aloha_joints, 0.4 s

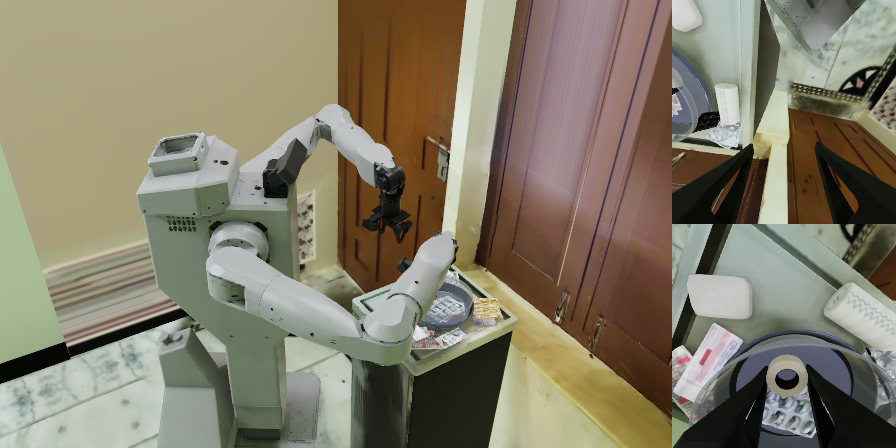R joints -89 -33 94 100 -10 1 86, 511 4 35, -19 8 -98, 39 92 0, 44. L joints 101 64 -94 -129 3 18 92, 417 194 127, 5 4 -100, -69 72 -1, 73. Torso joints -502. Base. Head -6 47. Camera 306 -1476 1309, -3 82 -56, 100 4 0
[1.770, 1.120, -1.647, -2.252, 0.048, 0.320, 1.610, 0.81, -1.553, -0.577, 1.641, 1.737, -0.170, 0.022, 1.493, 0.49, -0.502, 0.000, 0.000, 0.000, -0.100, 0.826]

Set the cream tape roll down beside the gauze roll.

[1.770, 1.120, -1.647, -2.252, 0.048, 0.320, 1.610, 0.80, -1.607, -0.578, 1.600, 1.737, -0.223, 0.020, 1.551, 0.44, -0.502, 0.000, 0.000, 0.000, -0.100, 0.829]
